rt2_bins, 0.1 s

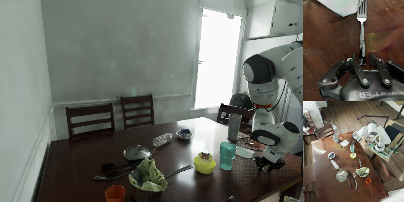R 181 -490 13, 19 -38 -91, -89 -45 0, 44. Camera 184 570 580, 60 -77 -22, -79 -62 3

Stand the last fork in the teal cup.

0 127 129 127 128 128 128 242
